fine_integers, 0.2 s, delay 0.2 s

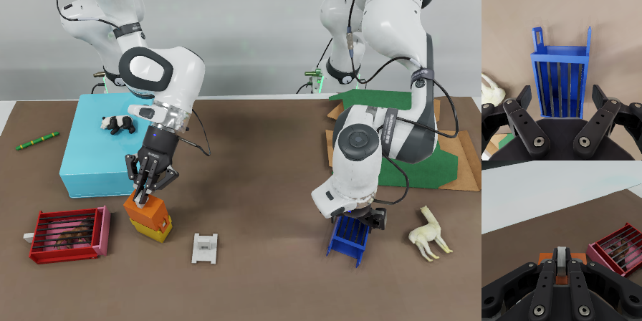R 635 -228 180, 75 -36 -55, -44 -90 -2, 13. L 667 278 75, 0 23 -97, -44 -88 -21, 87. Camera 1052 -30 889, -59 4 -81, 4 100 2
63476,-22849,17967,25360,-6022,13718,1299,66695,27806,7541,-28392,6527,756,8716

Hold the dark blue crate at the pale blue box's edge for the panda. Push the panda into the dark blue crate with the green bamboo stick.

64180,-22379,17453,25482,-5890,13712,20,66694,27805,7540,-28395,6541,761,8760
